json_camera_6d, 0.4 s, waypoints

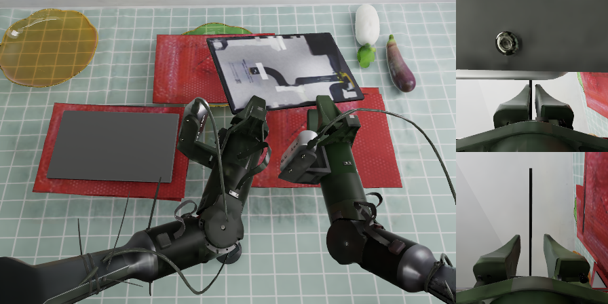R 146 -69 661, -13 -87 47, -23 49 84, 32. L 43 -71 633, 29 -79 55, -24 49 84, 5. Camera 813, -2 -45 -89
{"right": {"position": [0.146, -0.069, 0.661], "rotation": [0.964, -0.002, 0.264, -0.230, 0.489, 0.842], "gripper": 0.032}, "left": {"position": [0.043, -0.071, 0.633], "rotation": [0.927, 0.374, 0.045, -0.239, 0.493, 0.837], "gripper": 0.005}}

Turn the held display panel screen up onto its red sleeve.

{"right": {"position": [0.139, -0.086, 0.667], "rotation": [0.960, -0.015, 0.279, -0.237, 0.487, 0.841], "gripper": 0.027}, "left": {"position": [0.043, -0.071, 0.633], "rotation": [0.927, 0.373, 0.045, -0.239, 0.493, 0.837], "gripper": 0.000}}
